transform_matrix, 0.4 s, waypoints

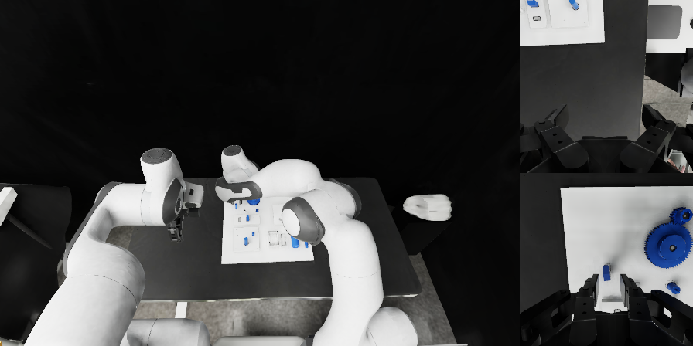R 601 92 59, -1 -1 -100, 2 -100 1, 26. L 331 247 307, -2 1 -100, -100 1 2, 85. Camera -111 21 1093, 65 -3 -76, -2 -100 2
right matrix: 1.000 0.024 -0.007 0.601 0.024 -1.000 -0.006 0.092 -0.007 0.006 -1.000 0.059; gripper: 0.026
left matrix: -0.012 -1.000 -0.015 0.331 -1.000 0.012 0.011 0.247 -0.010 0.015 -1.000 0.307; gripper: 0.085

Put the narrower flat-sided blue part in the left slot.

right matrix: 0.993 0.117 0.001 0.603 0.117 -0.993 -0.006 0.094 0.000 0.006 -1.000 0.046
